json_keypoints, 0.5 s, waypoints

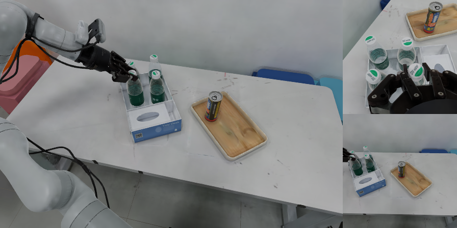R 434 244 213, 56 -46 -69, -64 -77 0, 33. Camera 17 -214 767, 50 35 -80, 56 -83 -1
{"arm": {"points": [367.3, 299.4, 296.1, 451.1, 264.8, 213.2, 417.5, 224.0, 213.1]}}

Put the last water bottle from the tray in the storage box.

{"arm": {"points": [366.6, 302.2, 262.2, 439.8, 255.2, 179.0, 427.2, 239.6, 179.0]}}
